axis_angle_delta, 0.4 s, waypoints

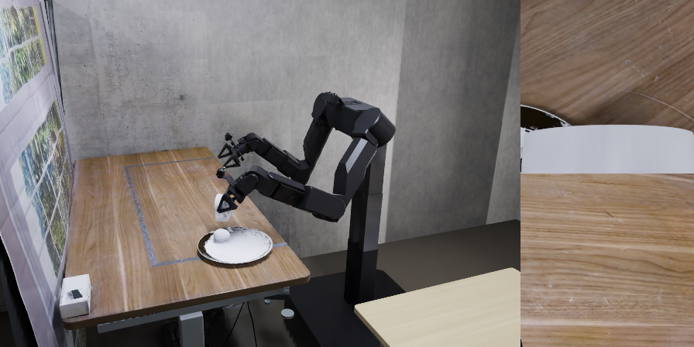R 612 -272 114, 84 -10 -53, -1 -99 17, 99. L 727 215 113, 59 -35 -73, -48 -88 3, 78. Base. Camera 1064 1711 792, -29 -89 -34, -95 30 0

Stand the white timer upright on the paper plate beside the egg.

right position: 0.0 0.0 0.0
left position: -2.1 7.2 0.0; rotation: 0.69 -0.30 -0.66 1.0; gripper: 3.7
base: 0.0 0.0 -0.1
